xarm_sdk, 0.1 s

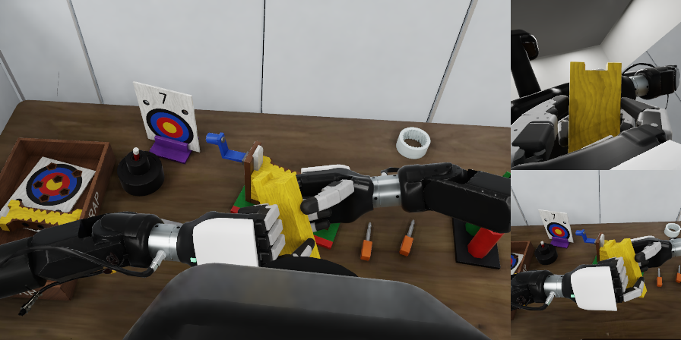R 359 -10 275, -59 65 48, 45 76 -48, 55, tips -5 102 187, -5 176 181, -14 122 115, -33 124 111, -52 128 109. L 321 -12 246, 55 -71 -45, -58 -71 41, 60, tips 10 101 185, 8 179 179, 17 123 114, 36 124 110, 55 128 108. Camera -3 21 815, 61 2 -79, 4 -100 0
right.set_servo_cartesian([358.6, -10.4, 275.1, -45.1, -47.6, 5.8])
right.set_gripper_position(448)
right.move_thumb(-5.5, 102.1, 186.5)
right.move_index(-4.7, 176.5, 181.0)
right.move_middle(-14.1, 122.1, 114.7)
right.move_ring(-33.3, 124.1, 111.3)
right.move_little(-52.1, 127.7, 109.0)
left.set_servo_cartesian([321.1, -12.0, 245.9, 137.8, -52.8, -3.3])
left.set_gripper_position(485)
left.move_thumb(9.7, 100.6, 184.5)
left.move_index(7.8, 179.4, 178.8)
left.move_middle(17.1, 123.4, 114.2)
left.move_ring(35.6, 123.9, 110.1)
left.move_little(54.9, 127.7, 107.8)

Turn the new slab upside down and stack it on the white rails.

right.set_servo_cartesian([357.8, -10.2, 275.1, -44.9, -47.8, 5.7])
right.set_gripper_position(308)
right.move_thumb(-5.4, 101.9, 186.6)
right.move_index(-4.7, 176.2, 181.0)
right.move_middle(-14.1, 122.1, 114.5)
right.move_ring(-33.3, 124.1, 111.2)
left.set_servo_cartesian([321.2, -12.1, 245.8, 137.7, -52.8, -3.3])
left.set_gripper_position(310)
left.move_thumb(9.7, 102.0, 184.3)
left.move_index(7.8, 178.1, 178.7)
left.move_middle(17.1, 123.5, 114.2)
